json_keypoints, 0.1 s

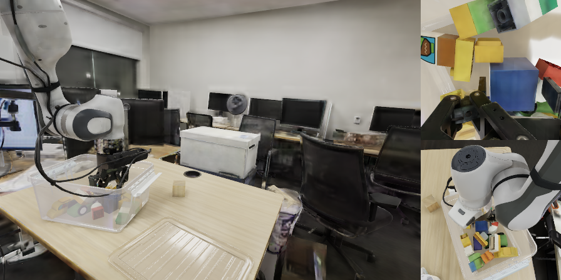R 450 56 50, -2 1 -100, -99 -16 2, 65. Camera 123 -577 433, 80 56 -24, 59 -81 7
{"arm": {"points": [452.2, 55.0, 170.4, 491.8, 62.6, 49.7, 407.7, 49.1, 51.3]}}

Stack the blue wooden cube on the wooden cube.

{"arm": {"points": [452.1, 55.5, 170.5, 491.9, 62.4, 50.3, 411.1, 49.3, 50.7]}}
